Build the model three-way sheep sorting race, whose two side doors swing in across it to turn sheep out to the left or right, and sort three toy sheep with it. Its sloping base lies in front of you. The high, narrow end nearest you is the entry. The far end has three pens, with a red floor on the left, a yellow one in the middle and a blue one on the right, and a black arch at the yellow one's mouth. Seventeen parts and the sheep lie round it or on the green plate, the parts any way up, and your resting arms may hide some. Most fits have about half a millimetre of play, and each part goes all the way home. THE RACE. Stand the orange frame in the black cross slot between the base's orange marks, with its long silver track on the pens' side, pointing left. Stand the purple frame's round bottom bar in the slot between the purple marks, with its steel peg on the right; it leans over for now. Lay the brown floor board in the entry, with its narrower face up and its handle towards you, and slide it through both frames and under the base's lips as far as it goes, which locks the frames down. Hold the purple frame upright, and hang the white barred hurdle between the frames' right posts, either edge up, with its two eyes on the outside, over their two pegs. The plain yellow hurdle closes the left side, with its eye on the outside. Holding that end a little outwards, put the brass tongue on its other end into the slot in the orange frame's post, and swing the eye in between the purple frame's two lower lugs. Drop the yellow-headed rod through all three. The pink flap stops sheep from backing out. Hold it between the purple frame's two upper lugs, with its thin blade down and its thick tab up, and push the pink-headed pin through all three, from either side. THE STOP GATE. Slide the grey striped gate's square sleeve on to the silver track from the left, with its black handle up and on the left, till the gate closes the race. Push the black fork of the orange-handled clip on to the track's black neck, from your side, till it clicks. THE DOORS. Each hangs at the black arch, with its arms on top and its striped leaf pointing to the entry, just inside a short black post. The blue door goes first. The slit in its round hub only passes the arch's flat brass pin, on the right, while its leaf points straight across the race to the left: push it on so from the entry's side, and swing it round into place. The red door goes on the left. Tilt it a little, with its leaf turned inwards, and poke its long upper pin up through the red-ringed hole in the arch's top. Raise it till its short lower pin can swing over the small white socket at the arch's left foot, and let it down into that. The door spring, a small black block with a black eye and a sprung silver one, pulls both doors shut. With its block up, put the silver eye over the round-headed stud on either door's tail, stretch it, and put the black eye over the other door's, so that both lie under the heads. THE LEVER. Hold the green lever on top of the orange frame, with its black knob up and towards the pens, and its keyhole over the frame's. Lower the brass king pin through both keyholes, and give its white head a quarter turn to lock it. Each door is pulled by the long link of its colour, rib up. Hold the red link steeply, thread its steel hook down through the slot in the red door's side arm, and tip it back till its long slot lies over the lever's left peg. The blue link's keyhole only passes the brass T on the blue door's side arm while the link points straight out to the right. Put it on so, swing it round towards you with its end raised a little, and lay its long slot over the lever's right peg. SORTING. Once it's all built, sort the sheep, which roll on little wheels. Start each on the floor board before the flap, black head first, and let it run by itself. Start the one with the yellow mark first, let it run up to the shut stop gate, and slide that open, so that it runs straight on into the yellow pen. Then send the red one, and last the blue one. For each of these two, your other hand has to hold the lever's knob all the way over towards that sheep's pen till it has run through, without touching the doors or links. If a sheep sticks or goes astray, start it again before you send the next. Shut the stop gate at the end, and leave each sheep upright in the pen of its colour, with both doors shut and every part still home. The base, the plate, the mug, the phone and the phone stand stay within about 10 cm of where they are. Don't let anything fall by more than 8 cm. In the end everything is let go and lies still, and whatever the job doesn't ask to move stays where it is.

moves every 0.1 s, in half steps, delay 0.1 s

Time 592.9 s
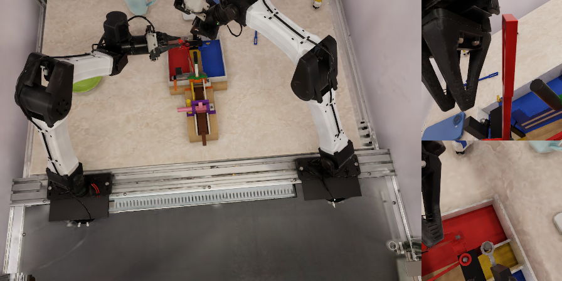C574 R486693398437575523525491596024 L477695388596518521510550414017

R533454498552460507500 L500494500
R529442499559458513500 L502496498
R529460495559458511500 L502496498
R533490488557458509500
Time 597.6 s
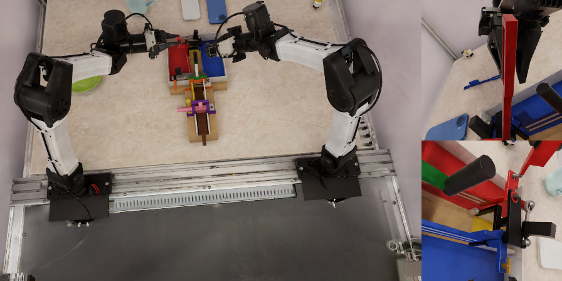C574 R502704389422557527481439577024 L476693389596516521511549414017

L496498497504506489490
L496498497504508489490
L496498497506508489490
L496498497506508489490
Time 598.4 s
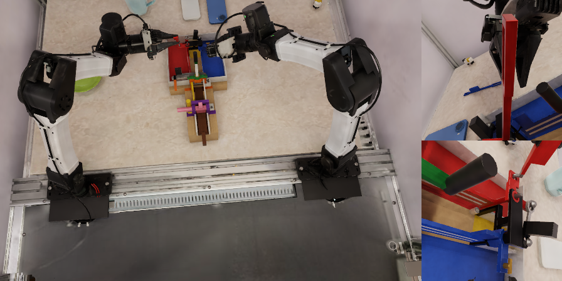C574 R502704389422557526481439577024 L475693389598509518512547413017

L500498498501502496490
L500498500
L500498500501502496490
hold
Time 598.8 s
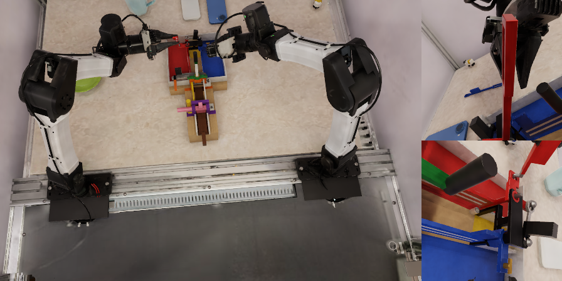C574 R502704389422557526481439577024 L475693389598507518513547413017

L500498500499502496490
hold
L500498500
L500500500
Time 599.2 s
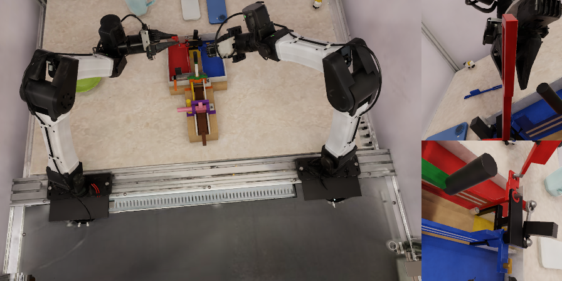C574 R502704389422557526481439577024 L474693389598505517513546412017

hold
hold
hold
hold
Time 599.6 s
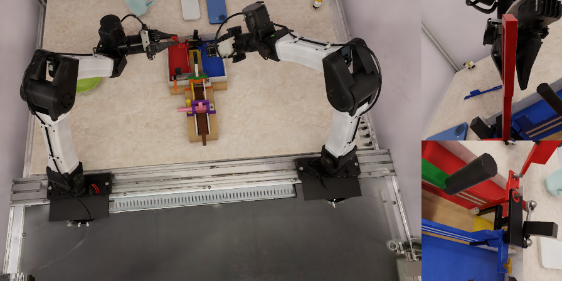C574 R502704389422557526481439577024 L474693389598505517513546412017

hold
L500500500
L498498500500500498490
hold
L498498500499500496490
hold
L498496500499502496490
L498496500
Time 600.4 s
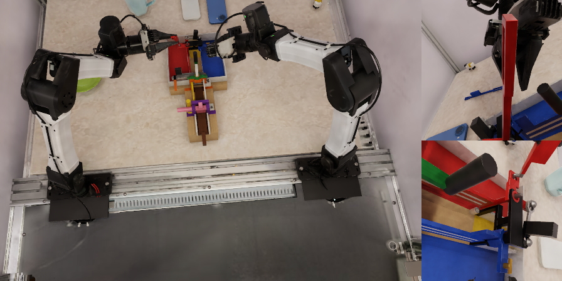C574 R502704389422557526481439577024 L474693389598503517514545412017

L498496500499502496490
L498496500499504496490
L498496500499504494490
L498496500499504494490
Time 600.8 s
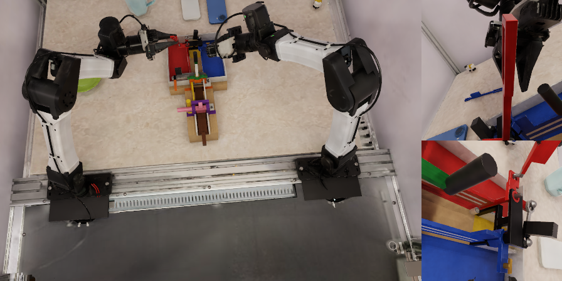C574 R502704389422557526481439577024 L474693389599502517514545412017

L498496500499504494490
L498496500499504494490
L498498500499504496490
L498498500499504496490
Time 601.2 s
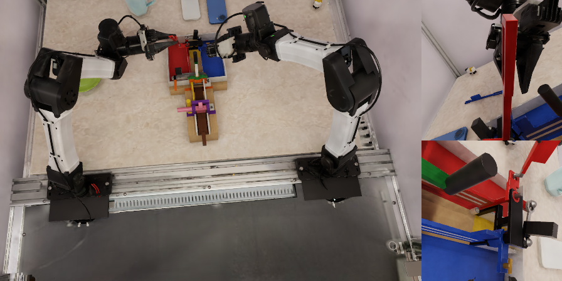C574 R502704389422557526481439577024 L473693389599499516515544411017

hold
L498498500499504496490
L498498500499504496490
L498500500499504496490
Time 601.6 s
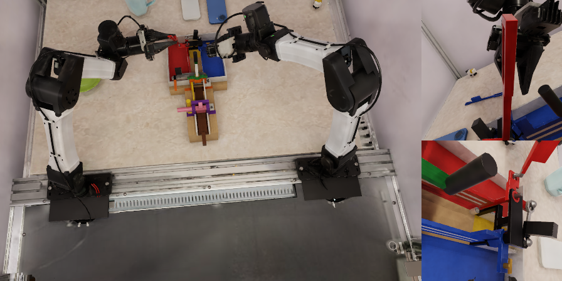C574 R502704389422557526481439577024 L473693390599497515515543411017

L498500500499504496490
hold
L500500502
L500500502
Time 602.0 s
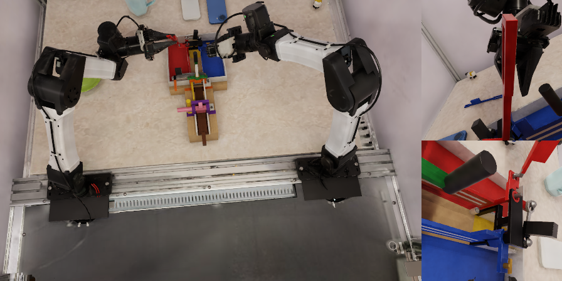C574 R502704389422557526481439577024 L473693390599495514515542411017

L500502502500502498490
hold
hold
hold
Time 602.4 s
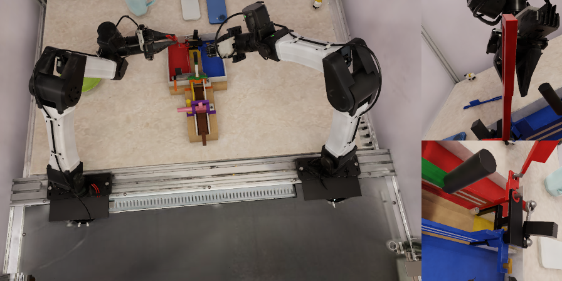C574 R502704389422557526481439577024 L473693390599494513514542410017

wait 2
L500500500
L500500500500500500490
hold
L500502500500502500490
hold
L500502500500504500490
hold
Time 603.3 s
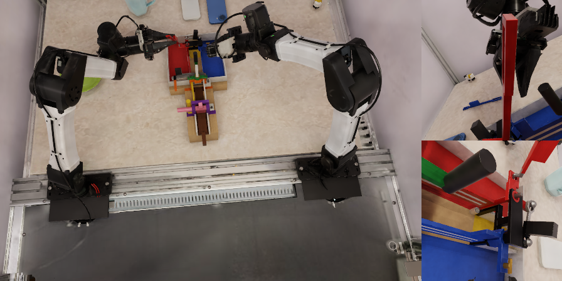C574 R502704389422557526481439577024 L473693390599494512514542410017

L498502500500504500490
hold
L498502500498506500490
hold
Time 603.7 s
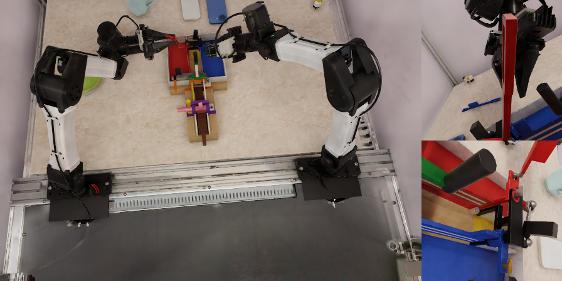C574 R502704389422557526481439577024 L473693390599494510512543410017

hold
hold
L498502500498504500490
hold
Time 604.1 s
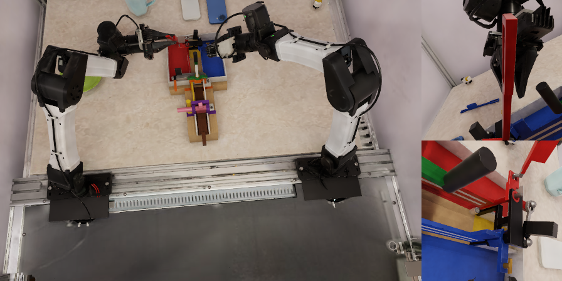C574 R502704389422557526481439577024 L473693390599493509511542410017

L500502500
hold
hold
hold
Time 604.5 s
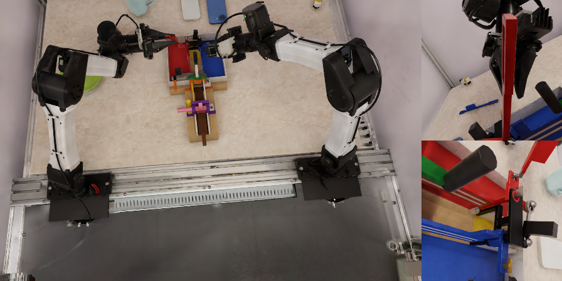C574 R502704389422557526481439577024 L473693390599493507510542410017

hold
L500502500
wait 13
L500504500
L500504500
L500506500
L500506500
L500506500
L500506500
L500506500
L500506502
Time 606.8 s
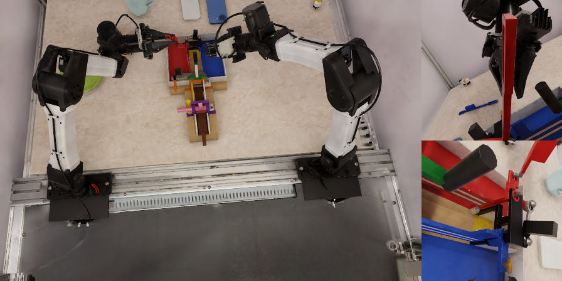C574 R502704389422557526481439577024 L473693390600493507509542410017

L500504500
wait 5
L500502502
hold
L500502502496500499490
L499502504494500499490
L499500504492500499490
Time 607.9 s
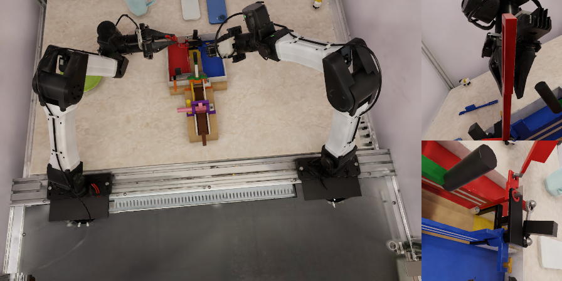C574 R502704389422557526481439577024 L473693390600493507509542410017

L499500504490498500490
L499498506490498500490
L499498506488498500490
L499498506486498499490
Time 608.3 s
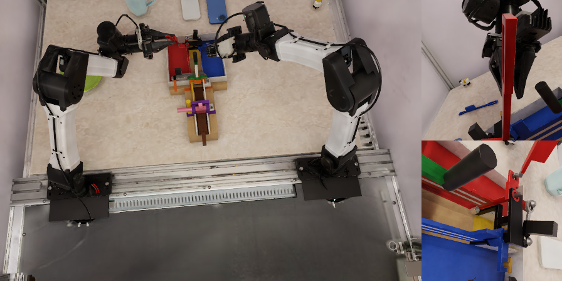C574 R502704389423557526481439577024 L472693390599493507509542410017

L501498508486498499490
L501496508484498499490
L501496508484498499490
L501496508486498499490
L501496508486498499490
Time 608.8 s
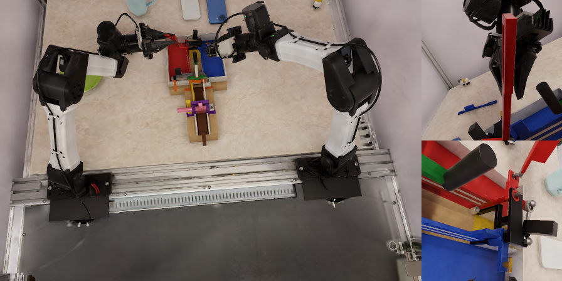C574 R502704389423557526481439577024 L472693390599493507509540409017

L501496508486498499490
L501496508488498500490
L499496506490498500490
L499496504492498499490
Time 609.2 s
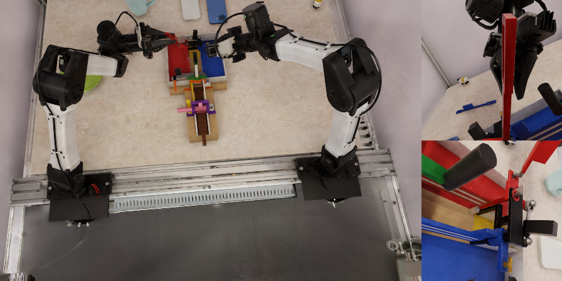C574 R502704389423557526481439577024 L472693390599493507509537408017

L499498504
hold
hold
hold
